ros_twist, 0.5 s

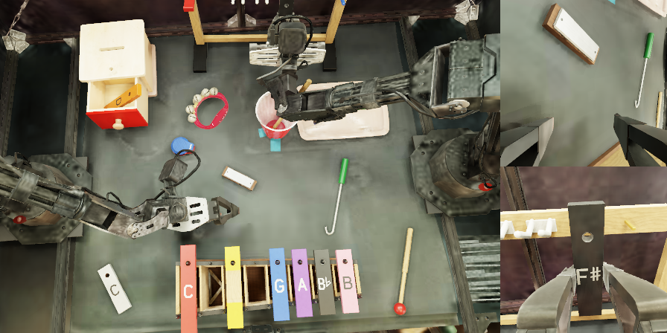R 313 -91 186, 100 -6 1, -6 -100 1, 26. L -64 62 47, 16 -73 -67, -4 -68 73, 59. Camera -201 6 854, 28 0 -96, -6 -100 -1

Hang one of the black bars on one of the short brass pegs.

right_twist: {linear: {x: 0.014, y: -0.004, z: 0.001}, angular: {x: 0.00, y: 0.00, z: 0.00}}
right_gripper: {position: 0.000}
left_twist: {linear: {x: 0.000, y: 0.000, z: 0.000}, angular: {x: 0.00, y: 0.00, z: 0.00}}
left_gripper: {position: 0.059}
